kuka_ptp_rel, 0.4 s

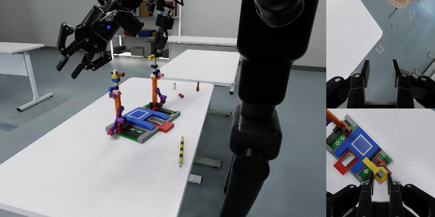R joints 125 -5 -48 64 -24 50 3, 444 -52 275, 22 16 -96, 57 -82 0, 25. L joints -138 40 81 -90 -105 25 -1, 452 472 327, 53 39 -75, 39 67 63, 38. Camera 28 912 470, 34 -85 -40, -93 -37 0

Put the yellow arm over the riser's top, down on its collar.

R: PTP_REL {A1 -0.24, A2 -0.16, A3 0.10, A4 0.25, A5 -0.77, A6 -0.43, A7 0.42}
R: GRIP(0.0)
L: GRIP(37.8)
